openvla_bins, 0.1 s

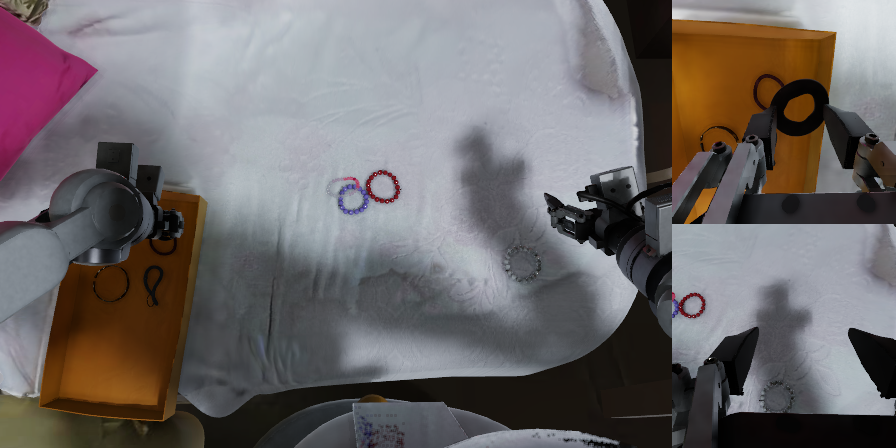R 338 -48 933, -16 -44 88, 97 -24 6, 73. L -265 4 1012, 2 6 100, 100 4 -2, 39. Camera 1099, 0 -31 -95

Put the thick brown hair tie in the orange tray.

109 128 141 119 130 127 129 109 128 132 128 128 126 0
